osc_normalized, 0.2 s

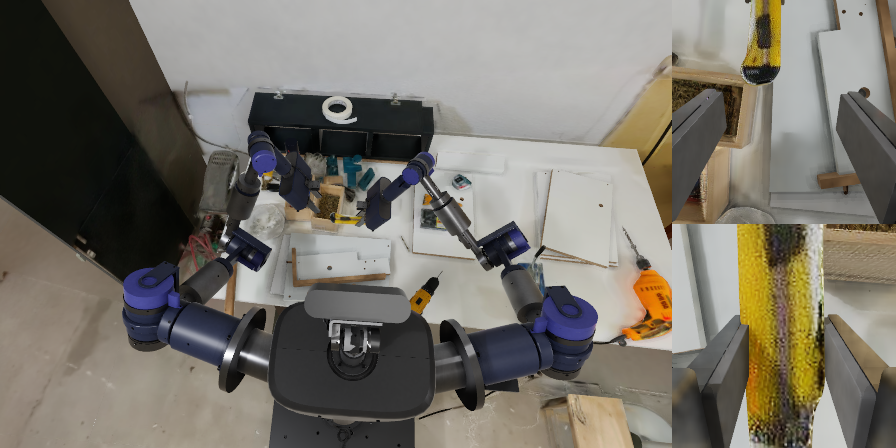R 488 -16 151, 1 45 -89, 100 -3 0, 28. L 468 126 280, -1 -45 -89, -100 0 1, 50. Camera -189 19 1314, 49 3 -87, 7 -100 0

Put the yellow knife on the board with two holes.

[0.000, 0.000, 0.000, 0.000, 0.000, 0.000, 0.66, -0.076, 0.168, 0.213, 0.000, 0.000, 0.000, -0.12]
